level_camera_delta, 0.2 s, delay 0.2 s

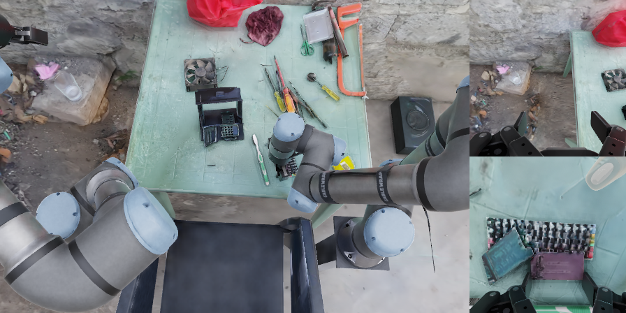R 154 1099 398, 1 100 0, 28 -1 -96, 70. L -490 664 560, 1 86 51, 100 1 -3, 87. Camera 1108, 1 93 37, 100 -1 0

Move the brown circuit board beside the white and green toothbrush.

R498466500500500500490
